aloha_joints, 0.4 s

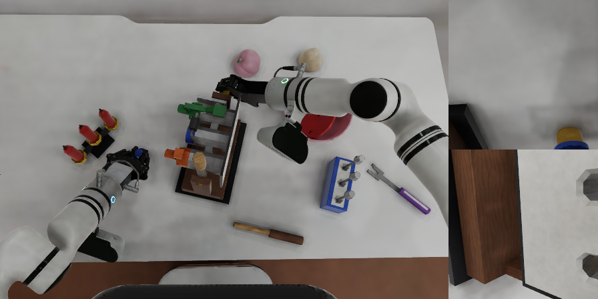R joints 41 106 -115 -54 82 40 206, 462 -22 115, 37 62 -69, 17 69 70, 20. L joints 7 -109 130 90 2 -28 152, 346 164 40, 66 -24 -72, 33 94 -1, 17. Camera 149 3 782, 27 -3 -96, -1 -100 3
[0.125, -1.895, 2.262, 1.578, 0.035, -0.483, 2.657, 0.29, 0.714, 1.847, -2.001, -0.947, 1.423, 0.707, 3.597, 0.34]

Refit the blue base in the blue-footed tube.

[0.010, -1.733, 2.229, 1.727, -0.323, -0.607, 2.559, 0.00, 0.714, 1.848, -2.002, -0.946, 1.425, 0.712, 3.597, 0.00]
